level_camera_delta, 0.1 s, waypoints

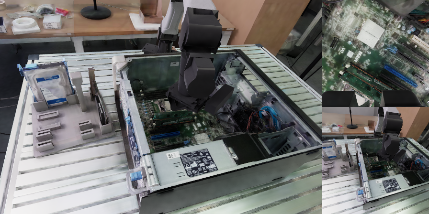R 93 425 408, 12 99 -5, -65 4 -76, 8. Camera 512, 9 72 69, 99 -12 0

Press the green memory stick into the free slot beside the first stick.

R502496498506544506501
